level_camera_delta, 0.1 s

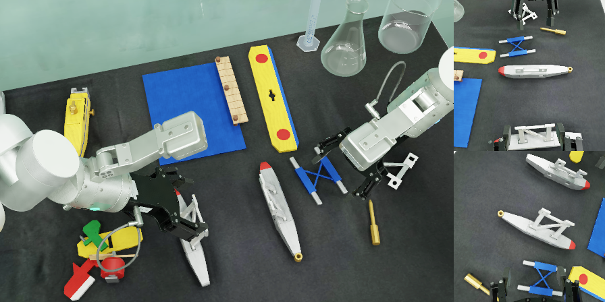R 162 728 408, -53 84 -15, -61 -26 75, 66. L -52 717 354, 62 76 21, 31 1 -95, 65. Camera 821, 0 85 53, 100 0 0

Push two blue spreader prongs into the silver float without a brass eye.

R500504504508490495501 L474521490501498494499
